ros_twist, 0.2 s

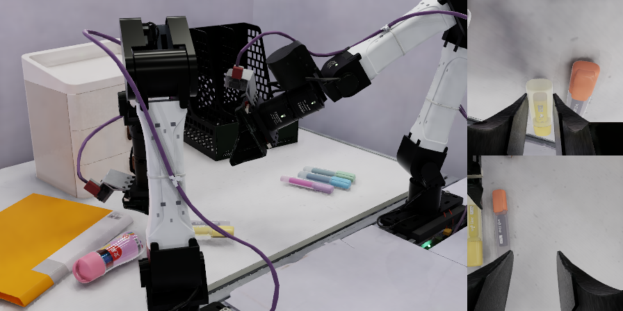R 240 -16 143, 69 53 -49, 63 -77 7, 42. L 248 125 32, -1 -3 -100, 72 -70 1, 23. Camera -589 723 580, 69 -62 -37, -66 -75 0

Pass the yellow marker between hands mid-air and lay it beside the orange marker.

right_twist: {linear: {x: 0.095, y: -0.071, z: 0.024}, angular: {x: 0.08, y: -0.26, z: -0.14}}
right_gripper: {position: 0.042}
left_twist: {linear: {x: 0.001, y: -0.001, z: -0.018}, angular: {x: 0.00, y: 0.00, z: 0.00}}
left_gripper: {position: 0.000}
